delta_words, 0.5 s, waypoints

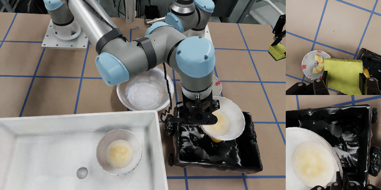R 222 566 254, 32 95 -1, -94 32 7, 6. L 484 432 439, 0 100 0, 36 0 -93, 47. Camera 798, 5 86 50, 100 -6 0

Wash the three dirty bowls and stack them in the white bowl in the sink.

R right 28 down 9 near 9 tipaway 0 close 6 L up 1 tipaway 0 close 40
